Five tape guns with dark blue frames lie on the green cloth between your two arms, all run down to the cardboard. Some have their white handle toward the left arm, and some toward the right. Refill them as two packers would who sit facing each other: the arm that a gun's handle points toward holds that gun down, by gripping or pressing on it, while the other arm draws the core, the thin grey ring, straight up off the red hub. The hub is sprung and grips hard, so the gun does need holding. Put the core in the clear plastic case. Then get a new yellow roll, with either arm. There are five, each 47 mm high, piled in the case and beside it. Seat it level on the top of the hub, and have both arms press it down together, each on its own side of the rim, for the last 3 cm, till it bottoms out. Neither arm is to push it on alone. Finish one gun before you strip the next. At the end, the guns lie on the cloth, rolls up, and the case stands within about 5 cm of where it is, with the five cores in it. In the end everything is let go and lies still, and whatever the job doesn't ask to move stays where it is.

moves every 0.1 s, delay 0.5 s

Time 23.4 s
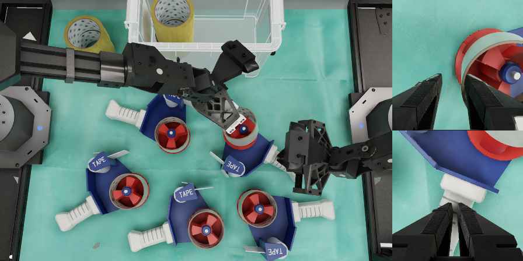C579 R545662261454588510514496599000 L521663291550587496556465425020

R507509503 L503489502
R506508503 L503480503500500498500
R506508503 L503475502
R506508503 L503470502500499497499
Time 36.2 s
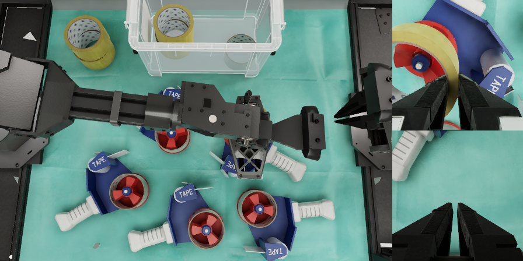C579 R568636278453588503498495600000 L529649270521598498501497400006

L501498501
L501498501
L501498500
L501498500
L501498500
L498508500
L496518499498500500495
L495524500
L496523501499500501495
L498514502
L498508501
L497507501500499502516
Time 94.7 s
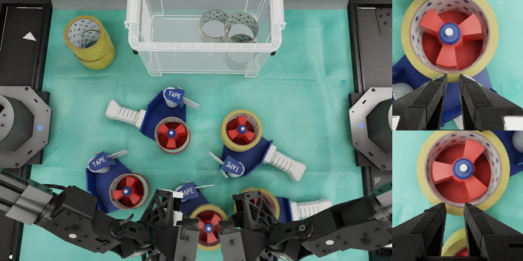C579 R515653220449586495484496599013 L498658225558581490487497401010

R500499502 L503490496
R500499502 L502493497
L501496498
L500498498
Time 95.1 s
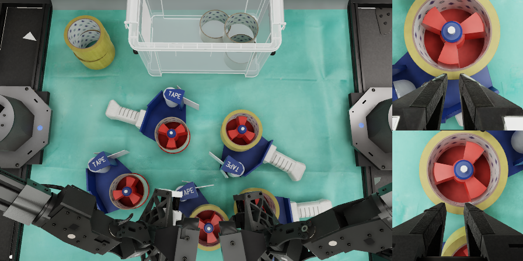C579 R515652220450586495484496599013 L498657225557581491488497401010

L500499499
hold
hold
R486496502501502500500 L486495502
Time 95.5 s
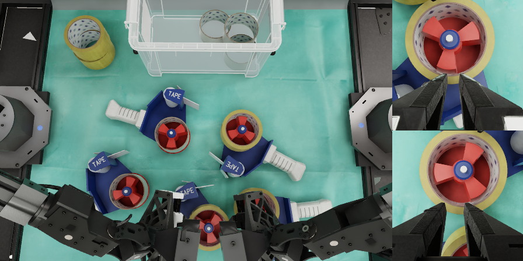C579 R515651220449586495484496599013 L499654225559580490487496401010

R471492505501504500500 L472491505500499500500
R446491511500507499500 L446494511
R428495517500510497500 L427500516502498502500
R422497520500512497500 L420505519503498503495
R424498519500512497500 L422506519503498503495
R431498515499510497505 L429509519503499503493
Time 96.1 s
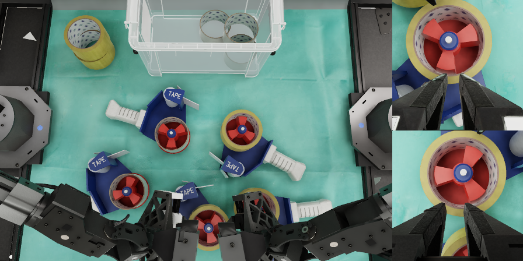C579 R513650220449586496484496599013 L498651225560579489487495401010

R437497513499509498505 L434510520504499503500
R445498511499507498500 L443512519504499503500
R450498511499507498500 L449513518505499503500
R459504509499505499500 L459519515505499503500
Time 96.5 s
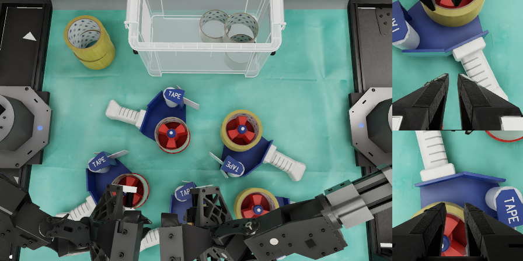C579 R489647225450587502494495600013 L475647228561579489490493401005

R465508509499505499500 L466523514505499503500
R478514506499503499500 L479529512505499503500
R489517503 L489532510505500502500
R496512501 L495527509506500502500
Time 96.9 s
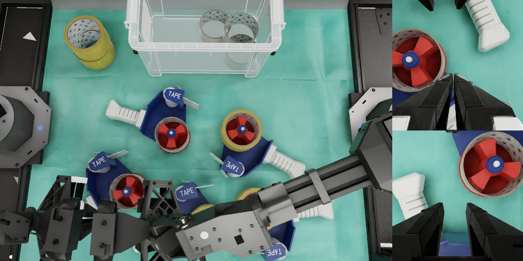C579 R467646229453588506504495600017 L454646231560579489492492401000

R497505500 L495522509506500502500
R498503500 L495517509506500503500
R499503501 L495516509506500503500
L495516510506500503500
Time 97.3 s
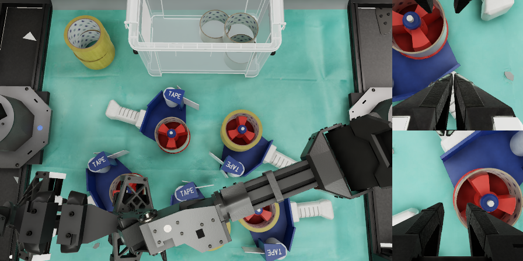C579 R457650231455589508508495600017 L445649233560579489493491401000

L496515510506500503500
L497511507504500502500
L498507505
L499504503
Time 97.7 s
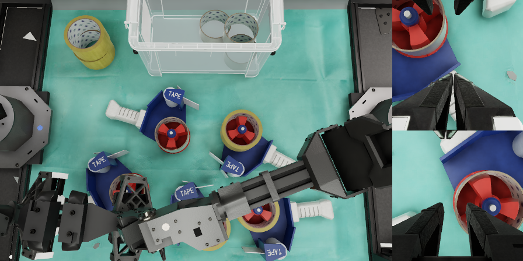C579 R456651231455589508508495600017 L445652233560579489493491401000

L500501502
hold
hold
hold
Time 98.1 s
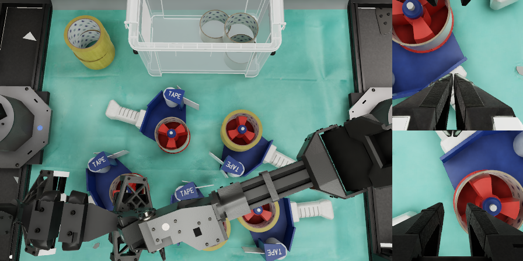C579 R456652231455589508508496600017 L444655235559581492493495400000

hold
R501515500501500499500 L500509501
R503532500 L499518503501499500500
R504537501 L499519502
R504535500 L500515501
R504528500 L500509500
R504523500 L500506499
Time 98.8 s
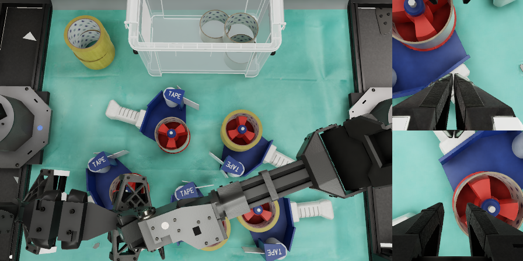C579 R456652231454589507508496600017 L443656235558581492493496400000

R504518500 L499505500
R505517501501500497500 L498506502
R507517501502500496483 L496507503499500500500
R507515501502500496483 L495509504
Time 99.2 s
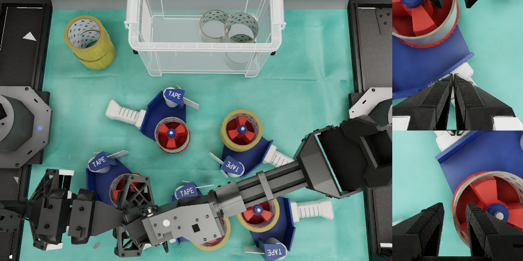C579 R456660231454589507508496600017 L443661236558581493493497400000

R506512501501500497494 L494510505
R506512500501500497500 L493511506
R504505499 L493511506502500503500
R502499498 L493511506502500503500
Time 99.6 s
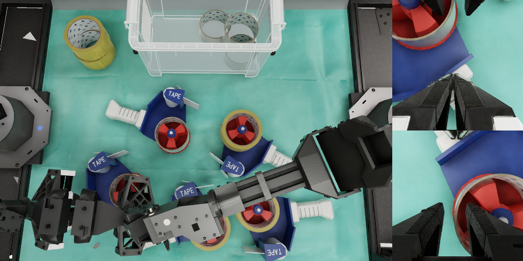C579 R455663231453588507508496600012 L444662236559580493493496400000

R500492498 L493511506502500503500
R499486499 L493511506502500503500
R498474498500499502499 L493511506502500503500
R497462498499499503499 L492511506502499504500
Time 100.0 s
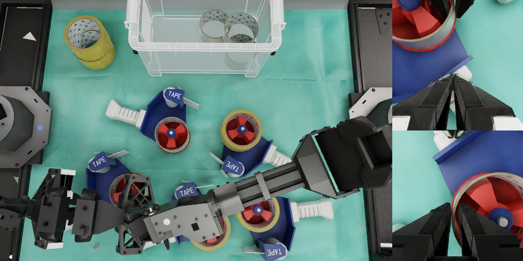C579 R455663231453588508508496600003 L444662235561579491493494400000

R497455499499499504499 L492511506502499504500
R497450498499499505499 L492511506502499504500
R499443500499499505499 L492511506502499504500
R501432500499499505499 L493511506502499504500
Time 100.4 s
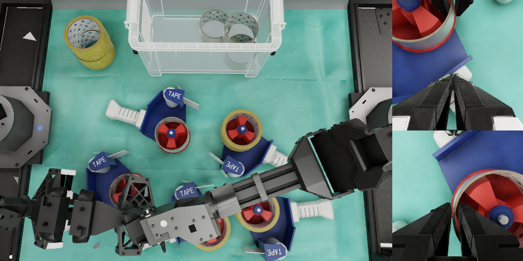C579 R456663231457590509509495599002 L444662235561578490492494401000

R504427510499496505499 L496495502501499504514
R506428520500494505499 L500479498501498503507
R510438538500490503499 L500469515500494504506
R514446551500487500500 L502460529498491502500
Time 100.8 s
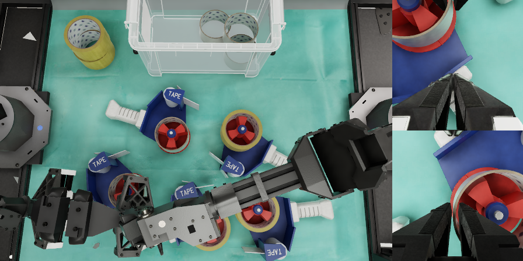C579 R456660231459591509508494599002 L444662235561578490492494401000

R519447564499483501500 L502461546497487503507
R523447571499481502500 L501464554497486504506
R526455573499480502500 L499471560498485505509
R528462571498480502500 L499476561498485504506
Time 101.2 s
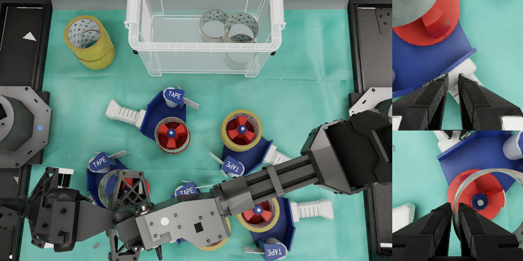C579 R458643234456590506502494600002 L442660237558581493491498400007

R528471564498481502500 L499480556498486504507
R527476558498483501500 L501482551497487503500
R524478550499485501500 L501486546497488502506
R522479545499486502500 L503487543497489501500
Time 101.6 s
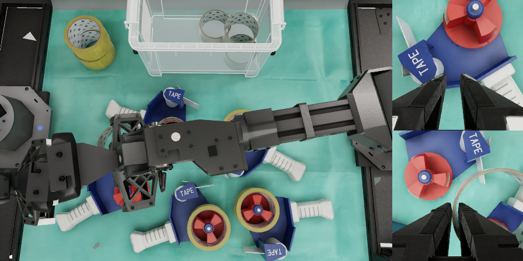C579 R465628256457590496479494597002 L443647253556583499503497400013

R520486543499487501500 L503488541498489501500
R519492542498488500500 L505487540498489501500
R519493544498489500500 L505489541497490502500
R518493545498489501500 L506491543497490502500
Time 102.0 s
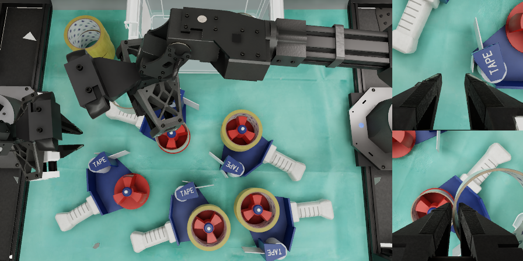C579 R473620280458590486457494590002 L442641273551586507518498402021

R518497547498488501500 L506491546497488502500
R519499549498488501500 L507490549498488501500
R519505547498488500500 L507489551498488500500
R519511545498488500500 L506489552498488500500
